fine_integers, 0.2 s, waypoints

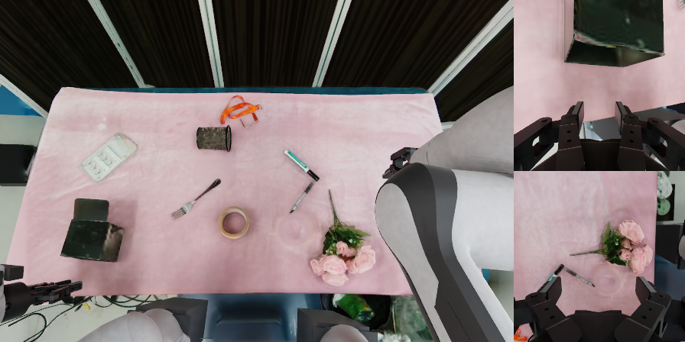R 337 -257 319, 2 0 -100, -100 1 -2, 85. L 112 477 70, 25 -37 -89, 0 -92 38, 37. Camera 171 -4 849, 36 2 -93, 8 -100 0
33715,-25737,31858,-21953,22187,-226,8496,11211,47667,7039,27293,743,3455,3701

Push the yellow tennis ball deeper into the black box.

33712,-25737,31855,-21954,22188,-225,8500,10866,47851,8557,27377,733,3578,7786
